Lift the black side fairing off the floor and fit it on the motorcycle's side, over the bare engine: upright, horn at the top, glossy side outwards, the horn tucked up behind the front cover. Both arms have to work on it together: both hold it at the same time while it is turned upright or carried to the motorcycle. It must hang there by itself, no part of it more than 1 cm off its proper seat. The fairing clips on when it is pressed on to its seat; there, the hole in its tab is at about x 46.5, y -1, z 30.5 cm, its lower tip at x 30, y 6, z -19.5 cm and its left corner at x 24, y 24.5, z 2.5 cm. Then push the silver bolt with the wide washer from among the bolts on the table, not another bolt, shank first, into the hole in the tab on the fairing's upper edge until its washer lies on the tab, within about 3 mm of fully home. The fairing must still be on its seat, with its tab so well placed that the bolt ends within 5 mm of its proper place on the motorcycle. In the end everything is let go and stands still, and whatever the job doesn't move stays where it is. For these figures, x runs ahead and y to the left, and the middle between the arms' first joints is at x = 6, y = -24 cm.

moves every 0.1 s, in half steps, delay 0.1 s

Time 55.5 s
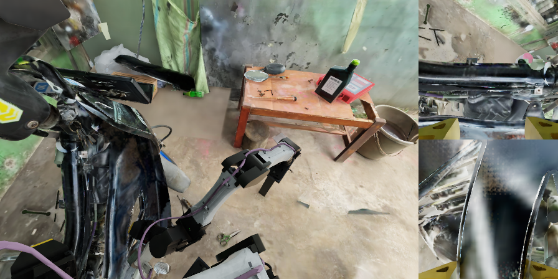C555 R433682285408531522472405515035 L430591256429545553503426567039

R497512522507502492490
R497508515505502494490
R499506508504500495490
R500506507
R499504506
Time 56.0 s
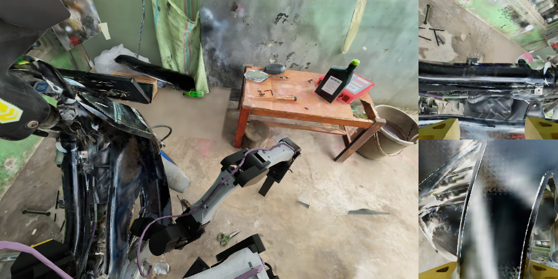C555 R433683288408532525471405513035 L430591256429545553503426567039

R500504503
hold
hold
hold
R499498496
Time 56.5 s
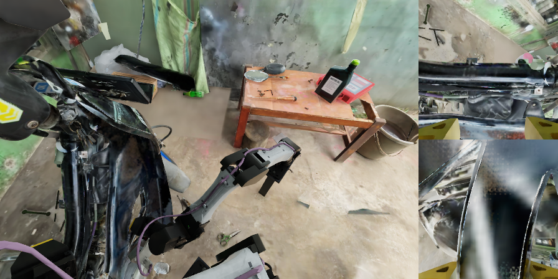C555 R433684289409533526469406512035 L430591256429545553503426567039

R499498496
R499498496
R498496494
R499496496
R499498496
R499498496
R501496494
R502498496
R502498496499500498490
R503498498
R503498498
R503496498500500497490
R504496499
R506496498499502496490
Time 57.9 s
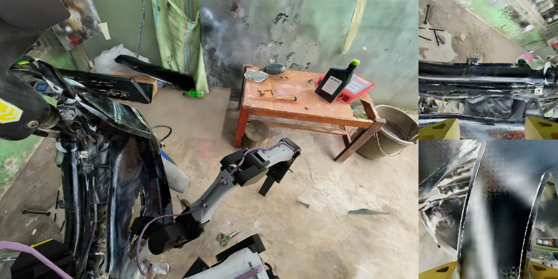C555 R433684289410534526468406512035 L430591256429545553503426567039

R506492498
R508490494
R509490488
R509490486
R509488486
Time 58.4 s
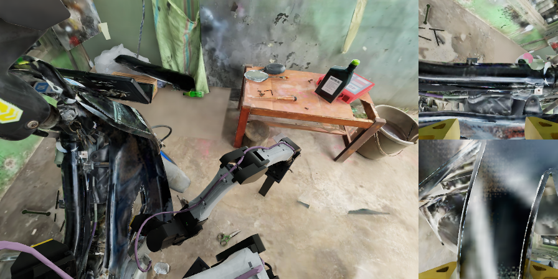C555 R432685291411537526466407515035 L430591256429545553503426567039

R507488490
R504486492505502504490
R502486493
R502488493
R502492496
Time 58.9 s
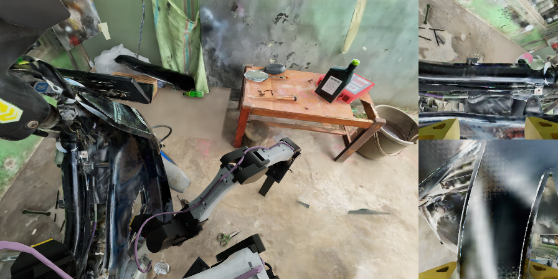C555 R433684290411536526466407514035 L430591256429545553503426567039

hold
hold
R498500504
R498500504
R498500504
R498500504
R498500504
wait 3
R500498503
R501498502
R503498500
R504498499
R504496499
R504494499
R504492499
R504490499
R504490499
R504488499
R504486499
R504484499
R504482499
R504480499
R504480499
R504478499
R504478499
R504478499
R504478499
R504478499
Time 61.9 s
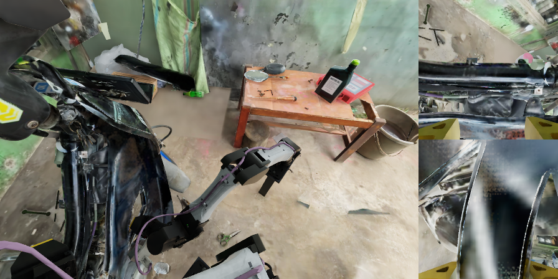C555 R433684290410536527467407512035 L430591256429545553503426567039

R504478499
R503478498
R502484496
R501482494498498507490
R498484497498498507490
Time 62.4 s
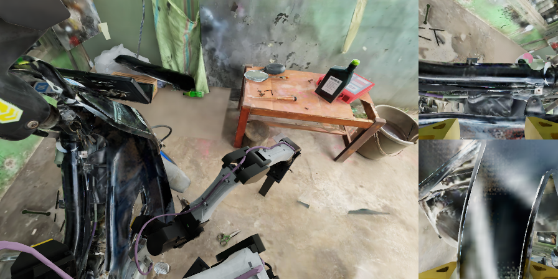C555 R434683290411537528465407511035 L430591256429545553503426567039

R496484495498498507490
R492484493496498508490
R492484493496498508490
R494484495498500507490
R495486496498500507490
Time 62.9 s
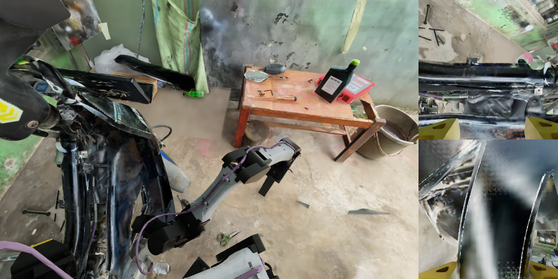C555 R434683290411537527465407511035 L430591256429545553503426567039

R495486496
R494486499
R494488499
R494492499
R494498502
R494504502
R492510503
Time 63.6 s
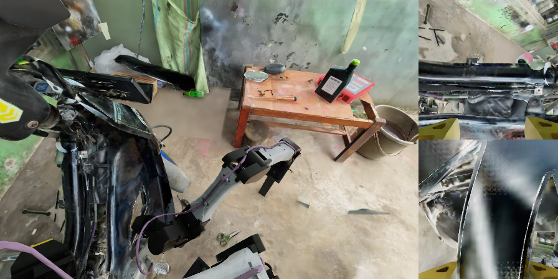C555 R434683290411536527466407512035 L430591256429545553503426567039

R492514503
R494520505500502503490
R494518505
R492518503
R494520505
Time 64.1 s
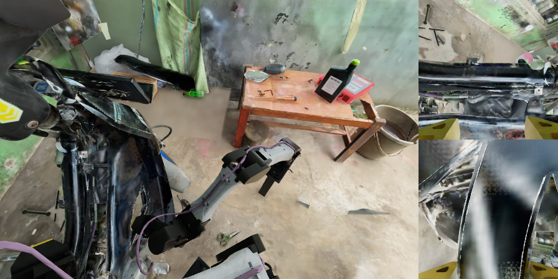C555 R434683290411536527466407512035 L430591256429545553503426567039

R492518503
R494518505
R492518503
R492518503
R494518505
R495516504
R496516505
R498516504
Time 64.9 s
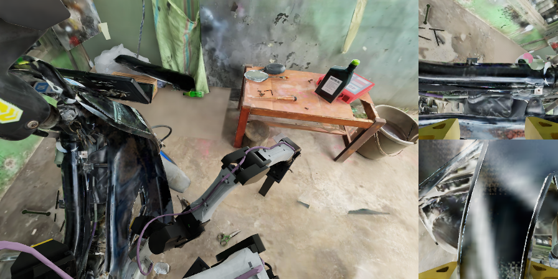C555 R433683289409534526468406512035 L430591256429545553503426567039

R499516506
R500514503502502499490
R500514503
R498512504
R500512503
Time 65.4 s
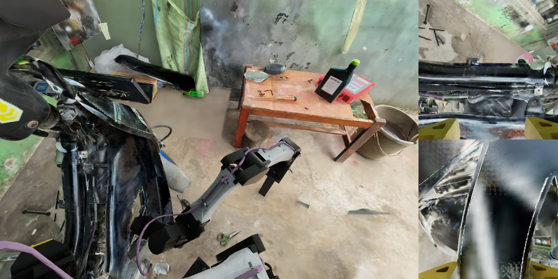C555 R433683289409533526469406512035 L430591256429545553503426567039

R500512503
R501512504
R501512504
R501512504
R501512504
R502512506
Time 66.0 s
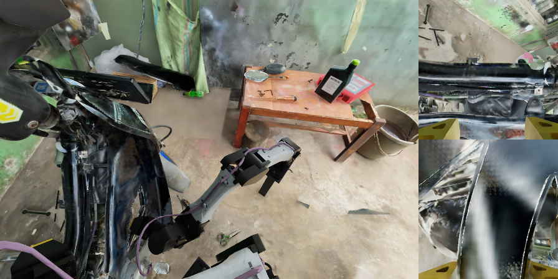C555 R432683289409532526470405512035 L430591256429545553503426567039

R502512506
R502512506
R504512505
R504512505
R505512504
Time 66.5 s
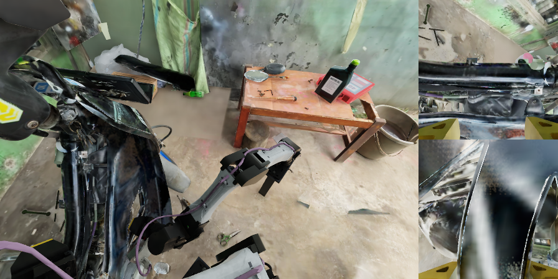C555 R432683289409532526470405512035 L430591256429545553503426567039

R504512502
R504510502
R503510500
R503510500
R503510500
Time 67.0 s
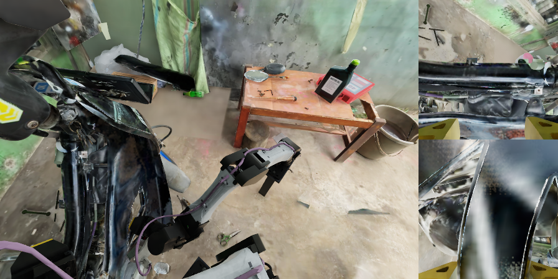C555 R432683289409532528470405512035 L430591256429545553503426567039

R502510499
R502510499
R502510499
R503510498
R503510498
R503510498
R503512498
R503516498
R503518498
R505522496
R505522496
R505522496
R506522498
R506522498
R505520496
R505520496
R503520498
R503520498
R503518498
R504516499
R504512499
R504510499
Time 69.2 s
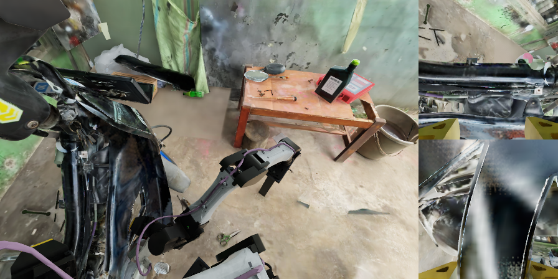C555 R432684289409532528470405512035 L430591256429545553503426567039

R504510499
R504510499
R503508498
R500504497
hold
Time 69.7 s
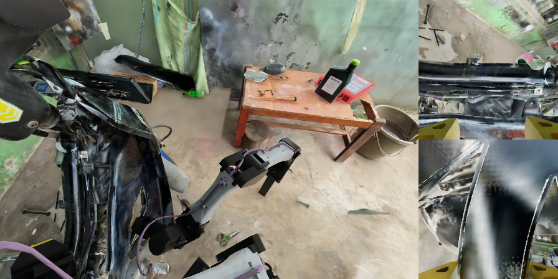C555 R433685290410533528470406512035 L430591256429545553503426567039

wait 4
R500502497500500500490
R499502498
R498502497503502500490
R498498497
R496494495
R496488498
R494484499
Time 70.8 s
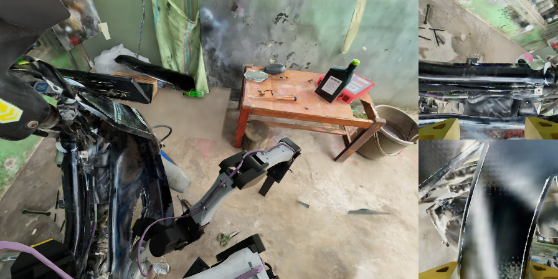C555 R433687289410533528469406512035 L430591256429545553503426567039

R496488501
R497490502502504503490
R500492503504506502490
R501494504504506502490
R502498503
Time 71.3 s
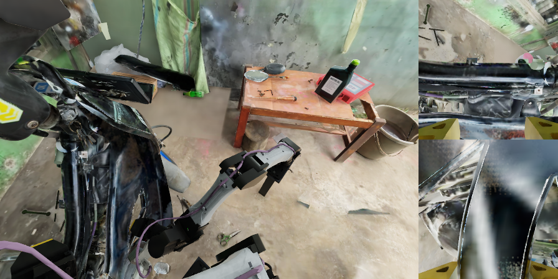C555 R432685288410532529471405513035 L430591256429545553503426567039

R504498502
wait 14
R500498500
R500496500
R500494500
R500492500
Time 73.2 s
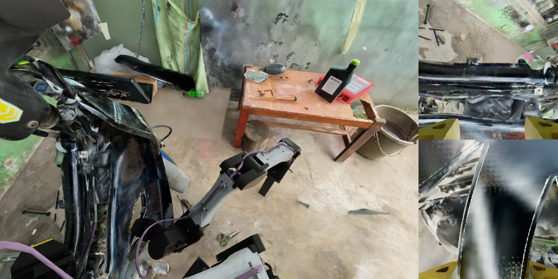C555 R433685289410531530471405512035 L430591256429545553503426567039

R500490500
R500488500
R500486500
R498482501
R498480501
R498478501
R498476501500502503490
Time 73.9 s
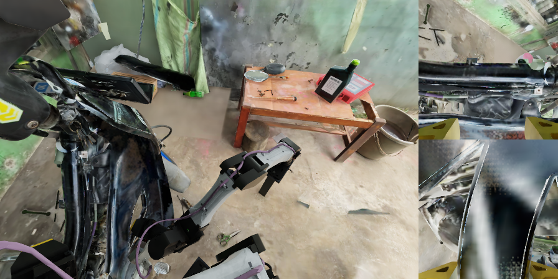C555 R433686289410532531470405511035 L430591256429545553503426567039

R497474500
R497470500
R497468500
R496466498
R495464496
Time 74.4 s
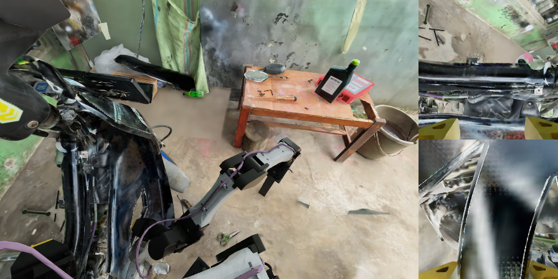C555 R433686289411532532469405510035 L430591256429545553503426567039

R493464498
R493460498496502505490
R493460498496502505490
R490458497496502505490
R490456497495502506490
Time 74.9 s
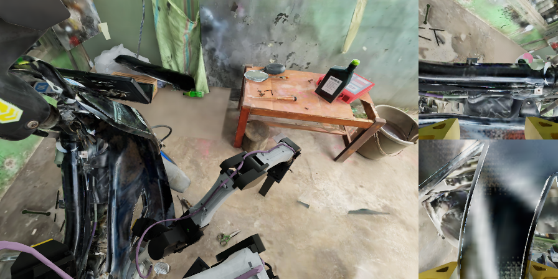C555 R434686289411533532468406509035 L430591256429545553503426567039

R490456497495502506490
R492458499495502506490
R490456500495502506490
R489456498493502508490
R489452498493502508490
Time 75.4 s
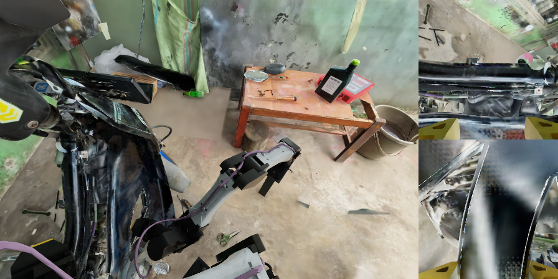C555 R433686289411534532467406508035 L430591256429545553503426567039

R489452498493502508490
R487454500493502508490
R487454500493502508490
R487452500492502509490
R486452498492502509490
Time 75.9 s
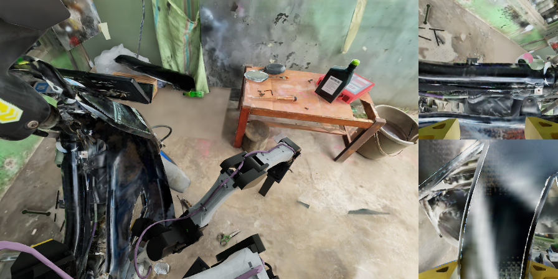C555 R433685290412533533467406508035 L430591256429545553503426567039

R486452498492502509490
R486452498492502509490
R488456497493500508490
R489460498495500506490
R489460498495500506490
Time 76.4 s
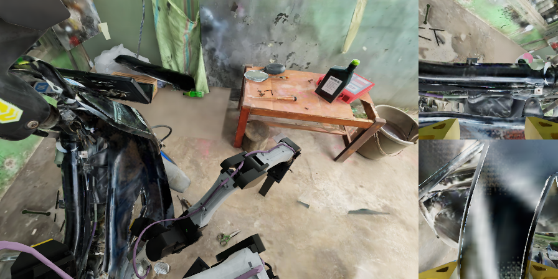C555 R433684289412533533468406510035 L430591256429545553503426567039

R489462498496500505490
R500500500500500500490
R500500500
hold
hold
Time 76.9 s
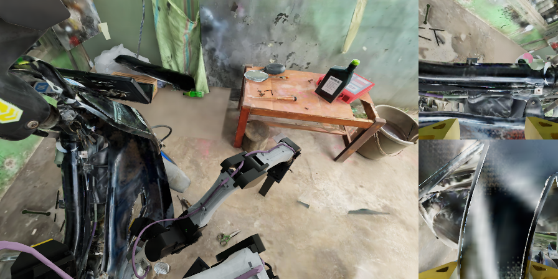C555 R433684289412533533468406511035 L430591256429545553503426567039

hold
R500502500500500500490
R500504500500498503490
R500504500
R500506500
R500508500
R502506499
R502506496
R503506498498496504490
R503506498
R503506498
R505504496
R505504496
R503502498
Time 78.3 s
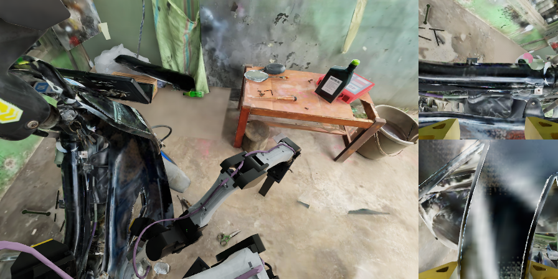C555 R433684289411532533469405510035 L430591256429545553503426567039

R505502496
R505502496
R505502496
R505500496
R505498496
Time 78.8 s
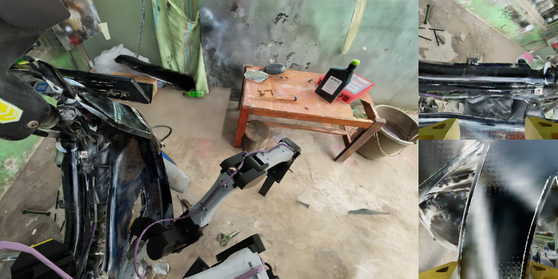C555 R433684289411531533471405510035 L430591256429545553503426567039

R503498498
R503496498
R502494496
R502494496
R502492496
R502492496
R502490496
R502488496
R502486496
R504488495
R504492495
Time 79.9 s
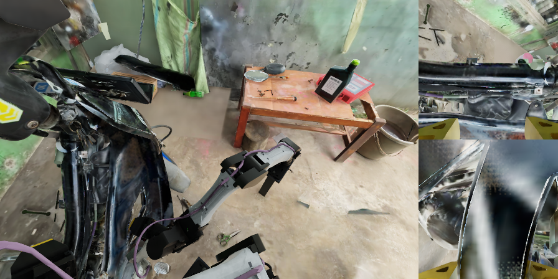C555 R433682289411531533471405511035 L430591256429545553503426567039

R505502496
R506510498
R506512498
R506512498
R504510499
R504508499
